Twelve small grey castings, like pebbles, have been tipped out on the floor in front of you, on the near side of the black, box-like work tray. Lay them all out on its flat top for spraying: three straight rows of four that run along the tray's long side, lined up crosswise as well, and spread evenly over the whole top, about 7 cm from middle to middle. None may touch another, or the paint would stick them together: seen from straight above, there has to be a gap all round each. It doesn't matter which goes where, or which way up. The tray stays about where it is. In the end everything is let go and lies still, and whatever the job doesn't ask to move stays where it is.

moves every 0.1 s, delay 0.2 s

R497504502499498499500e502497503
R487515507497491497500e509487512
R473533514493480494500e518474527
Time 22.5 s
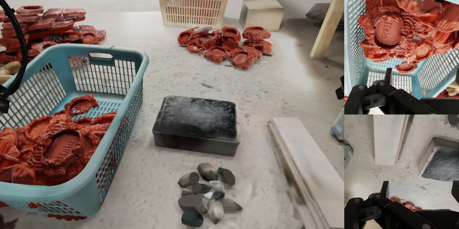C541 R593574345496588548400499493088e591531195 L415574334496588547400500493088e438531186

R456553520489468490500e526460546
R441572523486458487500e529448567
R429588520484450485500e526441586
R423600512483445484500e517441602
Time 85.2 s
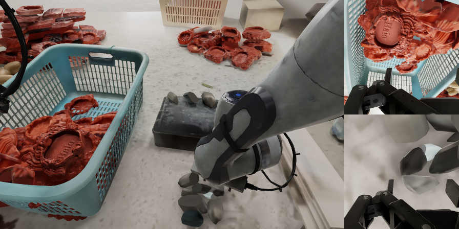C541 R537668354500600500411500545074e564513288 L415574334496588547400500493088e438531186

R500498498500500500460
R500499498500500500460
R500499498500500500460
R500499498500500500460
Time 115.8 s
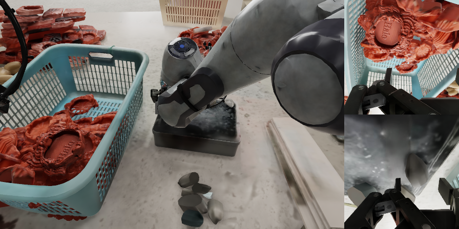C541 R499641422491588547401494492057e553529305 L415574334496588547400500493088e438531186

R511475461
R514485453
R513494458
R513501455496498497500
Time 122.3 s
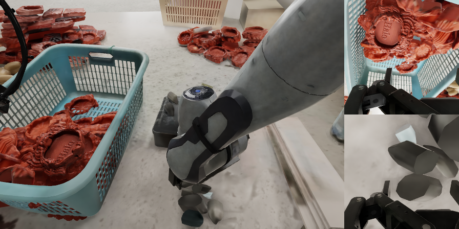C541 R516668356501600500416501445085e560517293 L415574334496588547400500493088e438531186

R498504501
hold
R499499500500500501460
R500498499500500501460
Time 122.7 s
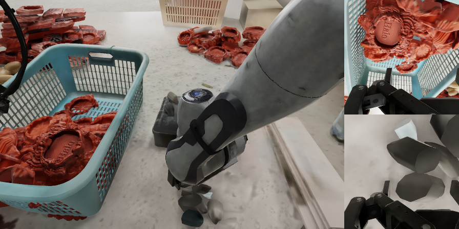C541 R515670357501600500416501445085e559519295 L415574334496588547400500493088e438531186

R500498499500500500460
R501498498500500500460
R501498498500500500460
R501498498500500500460
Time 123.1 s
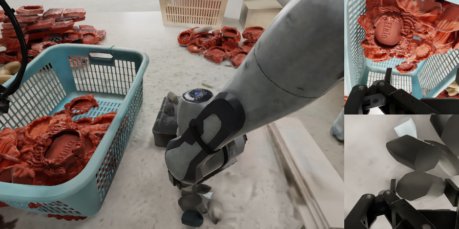C541 R515670358500600500416500445069e559519295 L415574334496588547400500493088e438531186

R501498498
R501498498
R501498498
R501498498
R501493498
R501488498
R502478498
R502469497
R503458496
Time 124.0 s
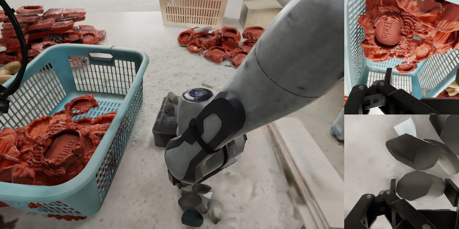C541 R514669358500600501416500445069e559518294 L415574334496588547400500493088e438531186

R504449495
R505446495
R505445494
R506461494
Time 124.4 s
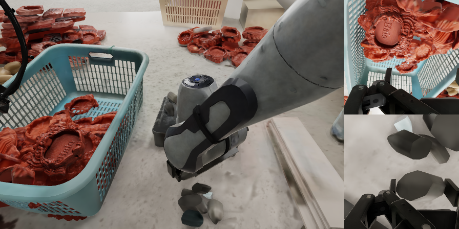C541 R514659358499600501416500445069e563514289 L415574334496588547400500493088e438531186

R506478495
R506492496
R506500496
R505502498
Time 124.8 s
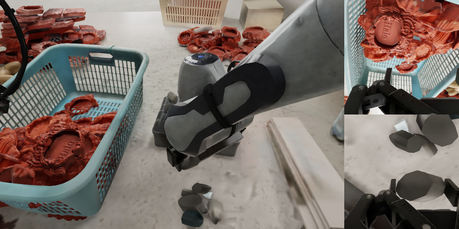C541 R514647358498600501416499445069e568510281 L415574334496588547400500493088e438531186

R504501499
R503500500
R502500501
R502499502
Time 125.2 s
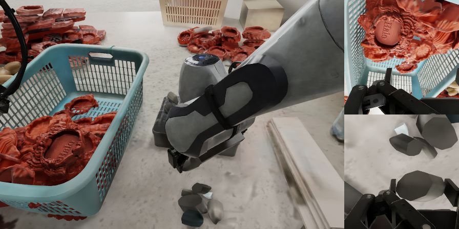C541 R514647357499600500416499445069e569509281 L415574334496588547400500493088e438531186

R501499502
R501499502
R500499502
R500499502
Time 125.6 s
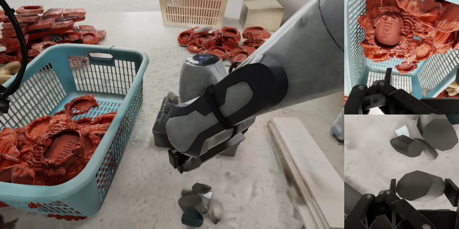C541 R515648357499600500416499445069e569509281 L415574334496588547400500493088e438531186

R500499502
R500499502
hold
hold
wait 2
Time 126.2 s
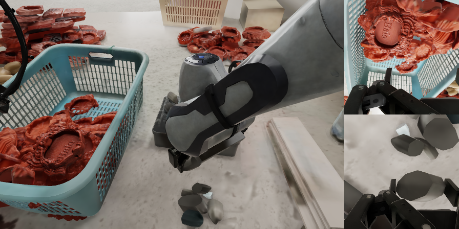C541 R515647357500600500417500445069e569509281 L415574334496588547400500493088e438531186

hold
R501496508500508500490
R501491516500517500490
R501486526500523500490
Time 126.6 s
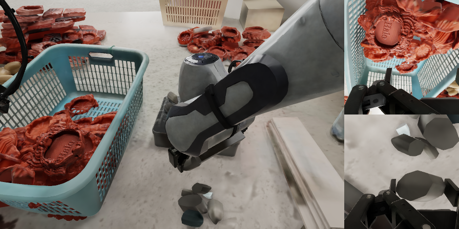C541 R515647357500600500416500446069e569509281 L415574334496588547400500493088e438531186

R501483532500526500490
R501483539499527500490
R501485543499527500490
R500490547499526500490
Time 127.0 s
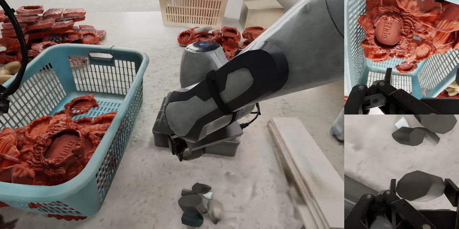C541 R516642364500600501406500466069e569510282 L415574334496588547400500493088e438531186

R499494550499525500490
R497500541499519501490
R496503542499519501490
R496505544499520501490
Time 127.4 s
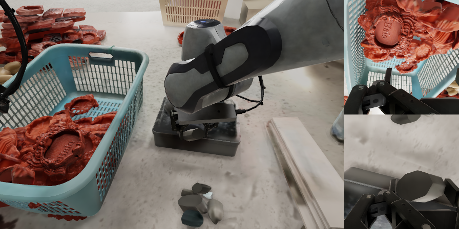C541 R518635376501600501400501492069e568511285 L415574334496588547400500493088e438531186

R496505541498518502490
R496506545498519502490
R496508548498521503490
R494509542498518503490
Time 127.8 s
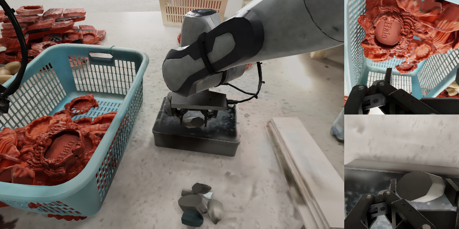C541 R518634387503600502401502511069e565514291 L415574334496588547400500493088e438531186

R493511544498520504490
R492513546498523504490
R492513537498518505490
R492516537498520505490
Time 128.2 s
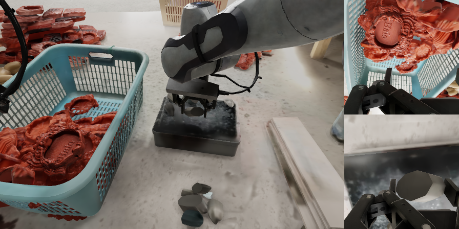C541 R520634399504600502405503530069e562519297 L415574334496588547400500493088e438531186

R492519537498522505490
R492517528498518504490
R492522526498518504490
R491525521498519505490
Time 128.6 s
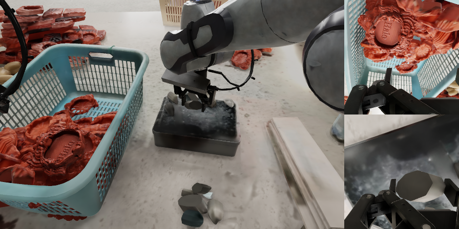C541 R520635409504600502413502549069e558525304 L415574334496588547400500493088e438531186

R491525518498517505490
R492526513498512505490
R492525510498506504490
R491523507498503505490
